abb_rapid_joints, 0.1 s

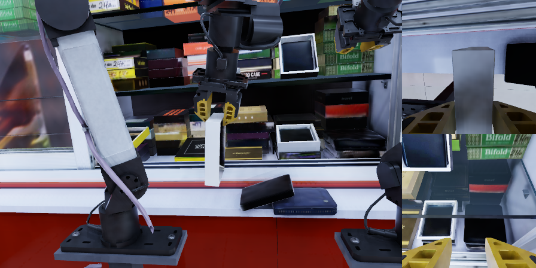R joints 13 40 60 -51 12 6, 234 -211 283, 86 -1 -50, 0 -100 0, 28. L joints -61 79 75 -89 -16 -58, 142 71 166, 23 18 -96, -4 -98 -19, 27. Camera -409 8 257, 96 17 -21, 15 -99 -8
T_ROB_R: MoveAbsJ [12.7,40.1,60.0,-50.9,11.6,6.4], vmax, fine, tool0;
T_ROB_R: g_MoveTo 27.8;
T_ROB_L: MoveAbsJ [-60.9,78.8,75.4,-89.2,-16.4,-57.7], vmax, fine, tool0;
T_ROB_L: g_MoveTo 27.5;

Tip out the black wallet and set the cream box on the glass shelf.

T_ROB_R: g_MoveTo 27.9;
T_ROB_L: MoveAbsJ [-62.8,81.7,78.6,-87.6,-15.3,-60.3], vmax, fine, tool0;
T_ROB_L: g_MoveTo 25.8;
